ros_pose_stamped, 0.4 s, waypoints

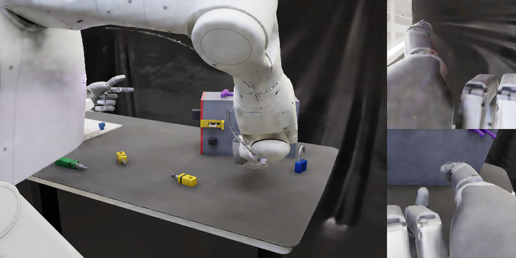R 476 -399 82, 93 35 11, 10 -52 85, 31, tips -44 -79 197, -41 -116 195, -23 -77 97, -3 -80 91, 15 -86 82. L 527 81 175, 46 -87 16, 78 31 -55, 97, tips -57 47 199, -60 162 196, -20 77 100, 0 78 93, 19 82 85. Camera -416 -695 397, 84 46 -29, 48 -87 0
right_pose: {position: {x: 0.4755, y: -0.3985, z: 0.0816}, orientation: {x: 0.516, y: 0.425, z: 0.704, w: 0.241}}
right_gripper: {position: 0.0313}
right_thumb: {thumb_x: -0.0444, thumb_y: -0.0793, thumb_z: 0.1971}
right_index: {index_x: -0.0409, index_y: -0.1165, index_z: 0.1953}
right_middle: {middle_x: -0.0230, middle_y: -0.0773, middle_z: 0.0975}
right_ring: {ring_x: -0.0028, ring_y: -0.0797, ring_z: 0.0909}
right_little: {little_x: 0.0149, little_y: -0.0865, little_z: 0.0816}
left_pose: {position: {x: 0.5270, y: 0.0808, z: 0.1750}, orientation: {x: 0.161, y: 0.627, z: -0.567, w: 0.510}}
left_gripper: {position: 0.0970}
left_thumb: {thumb_x: -0.0572, thumb_y: 0.0466, thumb_z: 0.1988}
left_index: {index_x: -0.0600, index_y: 0.1617, index_z: 0.1960}
left_middle: {middle_x: -0.0203, middle_y: 0.0766, middle_z: 0.0998}
left_ring: {ring_x: 0.0001, ring_y: 0.0784, ring_z: 0.0934}
left_little: {little_x: 0.0193, little_y: 0.0824, little_z: 0.0851}

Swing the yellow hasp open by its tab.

right_pose: {position: {x: 0.4966, y: -0.3321, z: 0.0869}, orientation: {x: 0.286, y: 0.595, z: 0.728, w: 0.185}}
right_gripper: {position: 0.0344}
right_thumb: {thumb_x: -0.0441, thumb_y: -0.0801, thumb_z: 0.1968}
right_index: {index_x: -0.0406, index_y: -0.1157, index_z: 0.1951}
